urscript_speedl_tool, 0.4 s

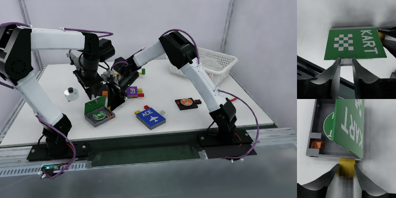R -173 588 803, -64 47 -61, -68 1 73, 24. L -233 489 747, -30 90 32, 74 0 68, 22. Camera 607, 0 56 83, 100 0 0

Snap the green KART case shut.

speedl(in_tool([0.001, 0.000, 0.000, 0.00, 0.00, 0.00]), a=5) # right
rq_move(253) # right
speedl(in_tool([-0.096, 0.000, 0.025, -0.04, 0.25, 0.02]), a=5) # left
rq_move(211) # left
